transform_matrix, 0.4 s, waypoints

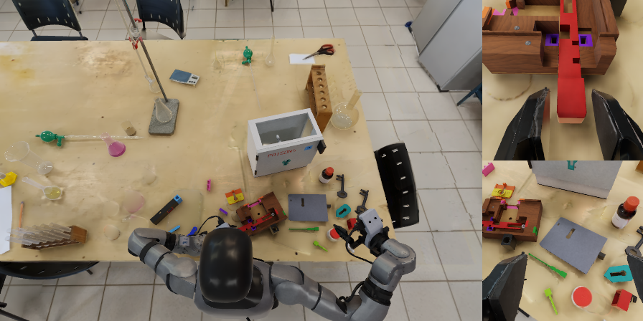R 168 -342 251, 68 42 -61, 51 -86 -2, 80. L 174 5 25, 38 -78 -51, -90 -44 1, 32. Camera -12 -25 1024, 44 1 -90, 0 -100 -1
right matrix: 0.533 0.510 0.675 0.168 0.297 -0.860 0.415 -0.342 0.792 -0.020 -0.610 0.251; gripper: 0.080
left matrix: 0.228 -0.899 0.375 0.174 -0.453 -0.439 -0.776 0.005 0.862 0.007 -0.507 0.025; gripper: 0.032

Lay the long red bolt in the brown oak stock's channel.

right matrix: 0.532 0.511 0.675 0.168 0.298 -0.859 0.415 -0.342 0.792 -0.020 -0.610 0.251
left matrix: 0.228 -0.899 0.373 0.161 -0.451 -0.437 -0.778 0.031 0.863 0.009 -0.506 0.026
